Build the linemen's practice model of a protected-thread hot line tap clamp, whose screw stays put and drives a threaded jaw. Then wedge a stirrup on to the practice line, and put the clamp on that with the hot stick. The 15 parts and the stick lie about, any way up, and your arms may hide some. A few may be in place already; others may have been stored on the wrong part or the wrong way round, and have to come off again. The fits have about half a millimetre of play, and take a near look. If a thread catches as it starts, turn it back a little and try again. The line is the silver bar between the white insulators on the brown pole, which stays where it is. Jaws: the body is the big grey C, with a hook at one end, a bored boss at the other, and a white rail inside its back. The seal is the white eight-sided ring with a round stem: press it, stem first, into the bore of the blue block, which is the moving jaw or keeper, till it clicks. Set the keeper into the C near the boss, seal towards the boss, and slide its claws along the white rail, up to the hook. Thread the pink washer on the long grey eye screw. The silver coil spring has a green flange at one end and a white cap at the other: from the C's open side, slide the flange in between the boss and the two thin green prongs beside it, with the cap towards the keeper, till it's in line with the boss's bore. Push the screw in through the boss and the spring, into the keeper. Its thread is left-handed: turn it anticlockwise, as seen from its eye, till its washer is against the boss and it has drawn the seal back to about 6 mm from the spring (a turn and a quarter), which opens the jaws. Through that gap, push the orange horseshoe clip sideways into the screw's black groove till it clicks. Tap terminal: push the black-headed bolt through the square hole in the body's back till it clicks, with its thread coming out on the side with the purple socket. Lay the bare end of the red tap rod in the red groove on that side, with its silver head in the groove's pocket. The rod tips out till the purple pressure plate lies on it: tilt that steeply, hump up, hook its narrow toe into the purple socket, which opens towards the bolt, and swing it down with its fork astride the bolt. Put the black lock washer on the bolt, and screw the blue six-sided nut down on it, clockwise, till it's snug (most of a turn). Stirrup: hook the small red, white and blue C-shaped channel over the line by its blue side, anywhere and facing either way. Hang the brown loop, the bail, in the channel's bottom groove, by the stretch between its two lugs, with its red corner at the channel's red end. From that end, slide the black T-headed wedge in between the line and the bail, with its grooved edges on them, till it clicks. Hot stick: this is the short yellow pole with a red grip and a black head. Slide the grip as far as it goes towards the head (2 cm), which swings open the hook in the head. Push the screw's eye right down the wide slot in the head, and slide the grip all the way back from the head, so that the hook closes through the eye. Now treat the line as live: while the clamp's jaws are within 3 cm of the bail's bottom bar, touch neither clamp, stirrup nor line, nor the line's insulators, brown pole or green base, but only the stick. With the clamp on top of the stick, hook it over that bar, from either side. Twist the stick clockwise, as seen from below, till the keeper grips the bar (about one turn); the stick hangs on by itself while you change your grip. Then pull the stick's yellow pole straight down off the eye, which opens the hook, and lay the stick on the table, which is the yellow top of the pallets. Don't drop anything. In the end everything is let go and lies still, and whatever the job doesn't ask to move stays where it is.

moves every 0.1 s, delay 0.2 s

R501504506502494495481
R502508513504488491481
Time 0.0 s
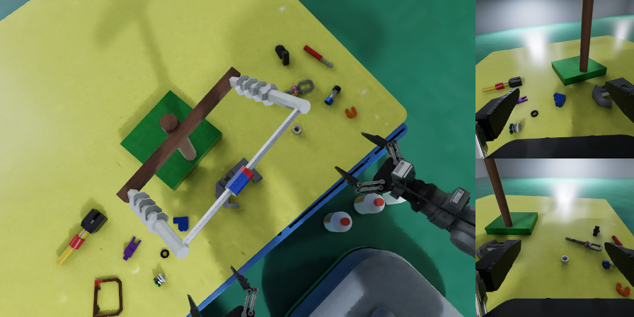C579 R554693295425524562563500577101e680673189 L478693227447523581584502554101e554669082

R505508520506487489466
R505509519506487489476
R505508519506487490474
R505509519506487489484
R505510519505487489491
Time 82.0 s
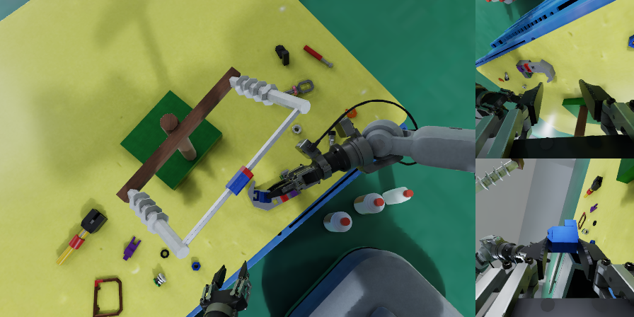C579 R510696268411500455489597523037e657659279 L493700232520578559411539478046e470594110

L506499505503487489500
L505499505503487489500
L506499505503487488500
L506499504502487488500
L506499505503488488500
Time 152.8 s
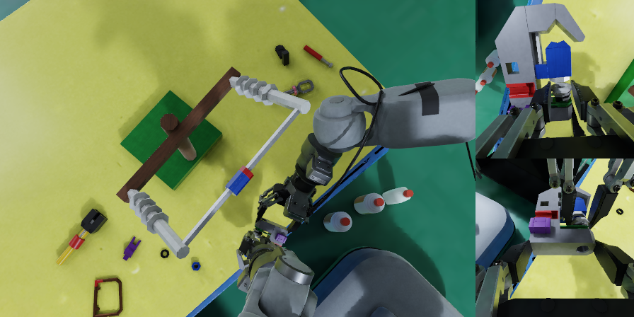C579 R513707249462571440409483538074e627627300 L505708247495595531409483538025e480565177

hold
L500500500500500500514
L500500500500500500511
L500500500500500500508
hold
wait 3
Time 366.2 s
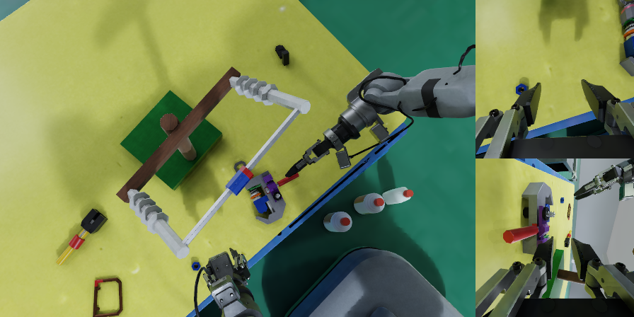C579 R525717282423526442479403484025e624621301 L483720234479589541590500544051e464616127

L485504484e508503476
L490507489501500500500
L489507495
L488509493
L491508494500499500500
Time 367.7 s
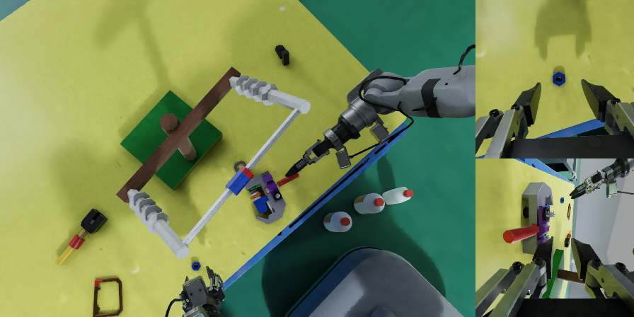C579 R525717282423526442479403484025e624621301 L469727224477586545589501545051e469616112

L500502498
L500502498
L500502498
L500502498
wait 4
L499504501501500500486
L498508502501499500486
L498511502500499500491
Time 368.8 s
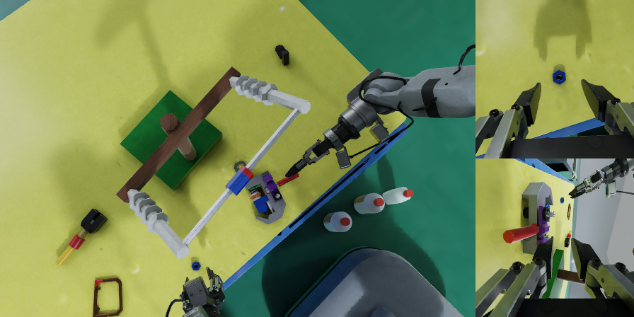C579 R525717282423526442479403484025e624621301 L469727223477586545589501545050e469617112

L498510504
L498506503
L499505503
L499506503
L499507503
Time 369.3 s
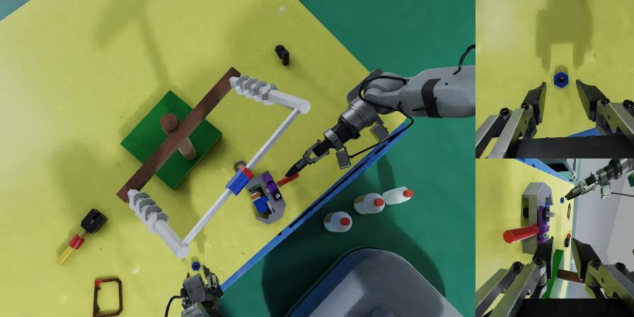C579 R525717282423526442479403484025e624621301 L468731225477586545589500546039e468618115

L499507503
L499507504
L499506503
L499503502
hold
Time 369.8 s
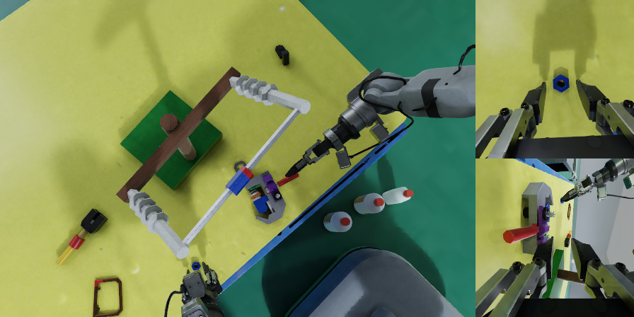C579 R525717282423526442479403484025e624621301 L467734226477586545589500546039e467620117

hold
hold
L501500501500500499462
L501500500500500500462
L500499500500500500475
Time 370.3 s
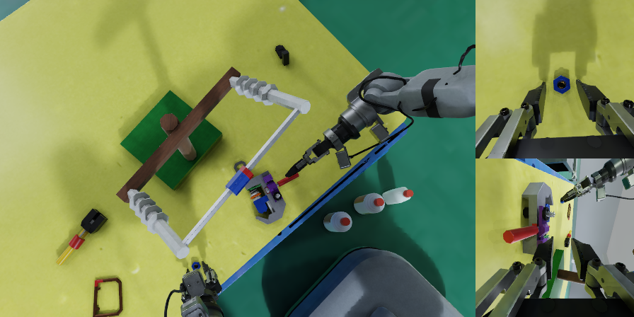C579 R525717282423526442479403484025e624621301 L467735227477586545589500545032e467620118

L500499500500500500481
L501500500500500500481
L500500500500500500481
L500499500
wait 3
L502486502
L504473503
L512471515501502500490
L521477523501503500490
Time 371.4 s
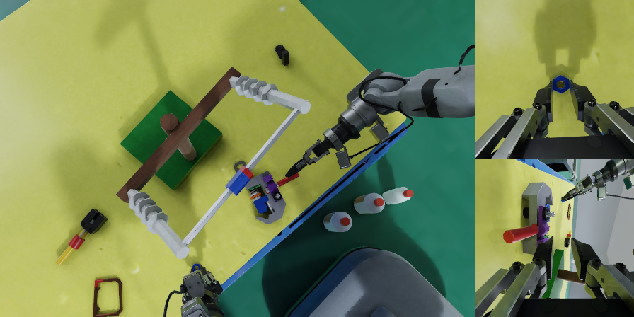C579 R525717282423526442479403484025e624621301 L468733226477587544589500546021e467619118

L525482524501504500490
L526485525501504501490
L526487525501503501490e496511520
L527488526501503500490e497513519
L528490524501503499490
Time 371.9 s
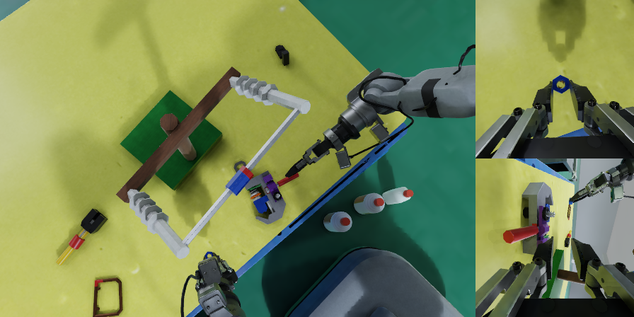C579 R525717282423526442479403484025e624621301 L478724235478587545591501542021e465619124

L529490525501504500490
L527491523501504500490
L527490524501503500490
L526489525501503500490
L526489525501503500490
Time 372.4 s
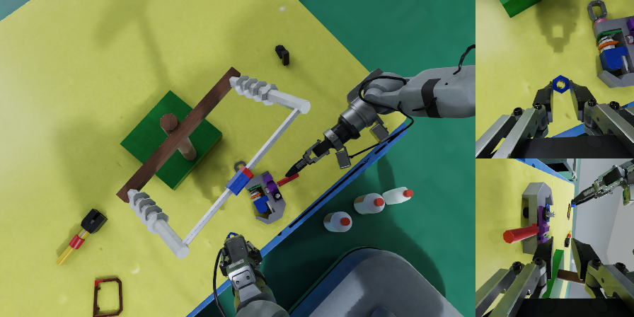C579 R525717282423526442479403484025e624621301 L492720246481587546593501536021e464624136

L524489524501503500490e502512526
L525489526501503500490e504513527
L526491524501503500490
L527492524501503500490
L524494522501503500490
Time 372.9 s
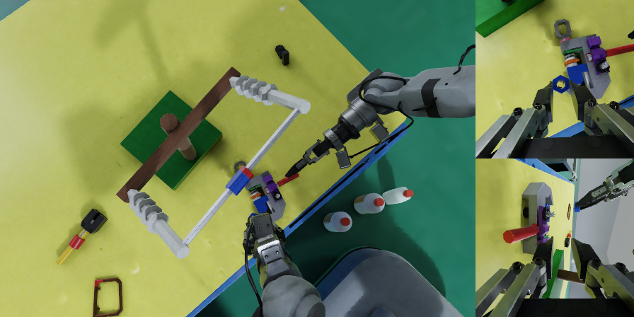C579 R525717282423526442479403484025e624621301 L506715258484586548595501531021e465628150

L521494521
L514495515
L510502512500501500490
L506508508
L505510506
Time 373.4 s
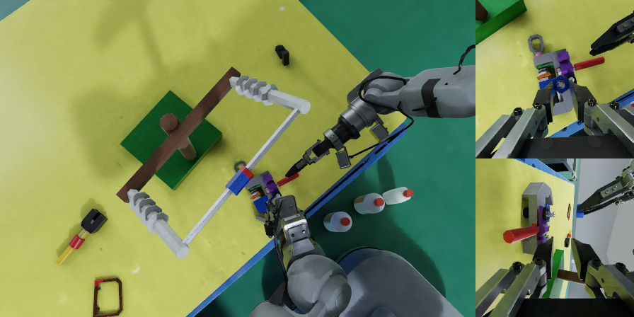C579 R525717282423526442479403484025e624621301 L517713267486586549596500527021e467631163

L505509503
L504508503
L503507503500501500490
L503507503
L503507502
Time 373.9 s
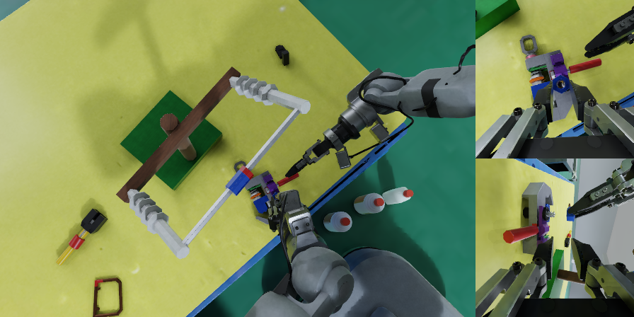C579 R525717282423526442479403484025e624621301 L519717269486586549596501527021e469634166

L504506502
L502504501
Le501505498
hold
hold
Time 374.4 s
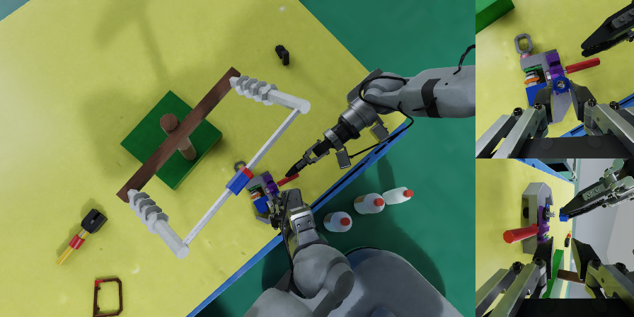C579 R525717282423526442479403484025e624621301 L520719270486586549597501526021e470635168

L498498502
L498498502
L499499501
hold
hold
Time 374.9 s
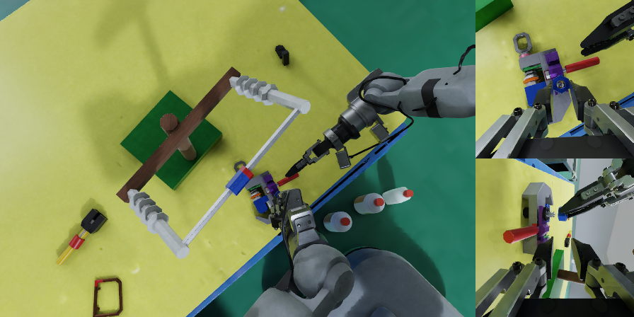C579 R525717282423526442479403484025e624621301 L520719270486586549597501526021e470636167

L500501501
L500502501501500499490
L500503500
L500503500
L501503500
L501503500500500499490
L502503500500497498490
L500503500500494499490
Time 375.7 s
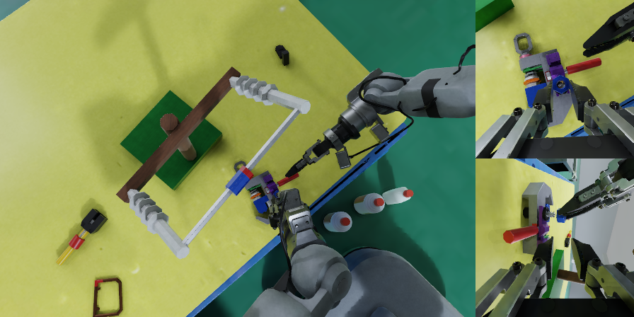C579 R525717282423526442479403484025e624621301 L520720271487586550597500526021e470637167

L501502500500493500490
L502502500500493500490
L503502501500493499490
L502502501500493499490
L502501501500492500490
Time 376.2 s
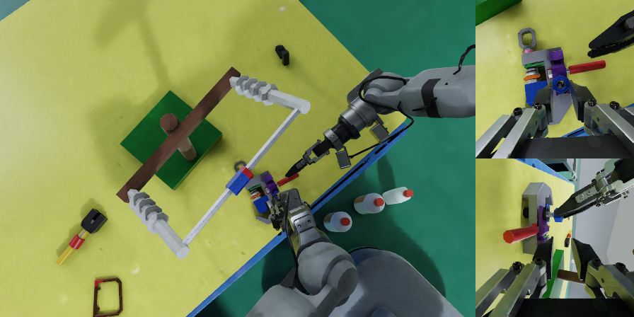C579 R525717282423526442479403484025e624621301 L520721270482586548593499537021e472640169

L502501500500492500490
L503502500500493499490
L501502500500493499490
L501503500500493499490
L502503499499493500490
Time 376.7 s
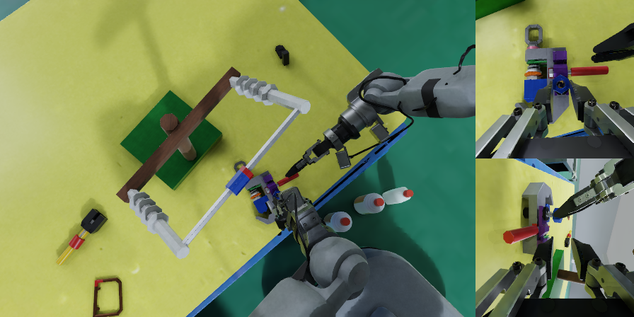C579 R525717282423526442479403484025e624621301 L520722271476586546587499549021e474643173

L502504499499493500490e504496515
L502504499500493499490e503493515
L500504498499496500490
L500504497
L500504497
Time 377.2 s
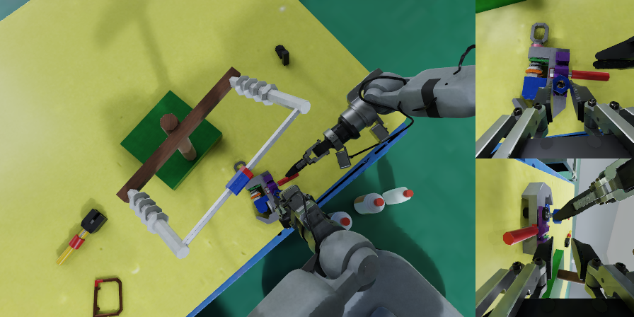C579 R525717282423526442479403484025e624621301 L520722271471585543580498560021e476643177

L501504497
L501504497
L500504497
L500504497
L501504497
L501504497
L500504497
L500504497
L501504497
L501504497
L500503497499508500490
L500502497499515500490
L499501496499517500490
L500500496499517500490
L499498497499517501490
